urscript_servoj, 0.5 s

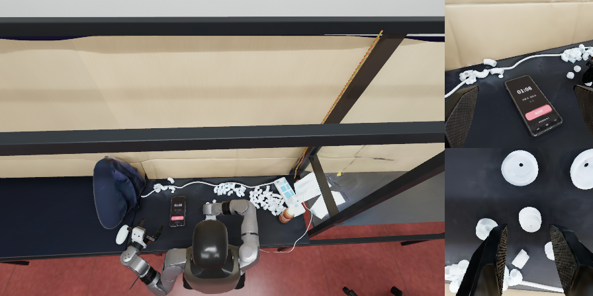R joints -94 -19 106 6 -18 3 60, 263 3 21, 23 -8 -97, 0 100 -8, 34. L joints 15 17 73 -37 -21 44 -83, 168 273 184, 89 -38 -23, -39 -92 4, 82. Camera -81 -13 1233, 53 -3 -85, -1 -100 2
servoj([-1.6327, -0.3253, 1.8450, 0.1106, -0.3117, 0.0589, 1.0462]) # right
rq_move(150) # right
servoj([0.2640, 0.3047, 1.2684, -0.6545, -0.3748, 0.7674, -1.4475]) # left
rq_move(0) # left

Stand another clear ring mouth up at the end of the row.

servoj([-1.6148, -0.3058, 1.8566, 0.1273, -0.3245, 0.0724, 1.0368]) # right
rq_move(149) # right
